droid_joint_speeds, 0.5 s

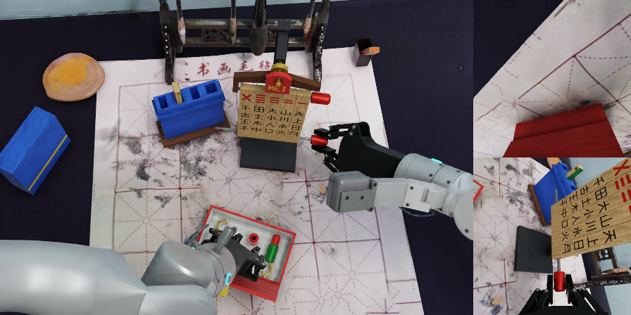R joints 54 57 -83 -100 12 6 5, 505 -95 99, 62 62 -48, 69 -15 71, 15. L joints -99 30 128 -118 59 -11 -41, 363 27 57, 39 -31 -87, 64 77 1, 22. Camera 164 52 808, 41 -3 -91, -6 -100 0

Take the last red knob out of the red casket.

[0.00, 0.00, 0.00, 0.00, 0.00, 0.00, 0.00, 1.00, 0.09, -0.08, 0.01, 0.12, 0.04, 0.03, 0.04, 0.68]
